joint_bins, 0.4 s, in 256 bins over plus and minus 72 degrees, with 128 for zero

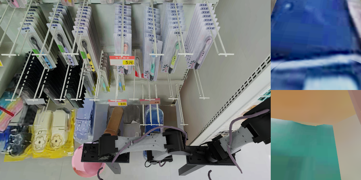R joints -65 91 95 -59 -48 -48, 272 -511 813, 85 -3 -53, -1 -100 3, 94. L joints -85 179 59 39 -47 -75, 145 -6 194, 74 -5 -67, -9 -100 -3, 79. Camera -175 89 1372, 50 2 -87, 3 -100 -1

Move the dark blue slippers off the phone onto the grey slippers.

128 128 128 128 128 128 255 128 128 128 128 128 128 107
